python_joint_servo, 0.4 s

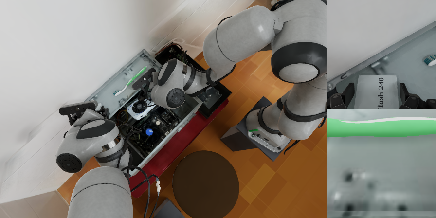R joints 11 23 18 -129 -94 159 115, 524 -55 55, 56 0 -83, -1 -100 -1, 0. L joints -15 5 -7 -136 -88 173 98, 571 177 172, 53 -36 -77, -56 -83 0, 79. Camera 211 123 997, 18 -18 -97, -71 -70 0
right.servo_j([0.187, 0.394, 0.322, -2.248, -1.649, 2.782, 2.013])
right.gripper.move(0.000)
left.servo_j([-0.262, 0.088, -0.114, -2.379, -1.543, 3.017, 1.715])
left.gripper.move(0.079)

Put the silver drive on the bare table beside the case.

right.servo_j([0.189, 0.385, 0.324, -2.275, -1.631, 2.786, 1.996])
left.gripper.move(0.078)
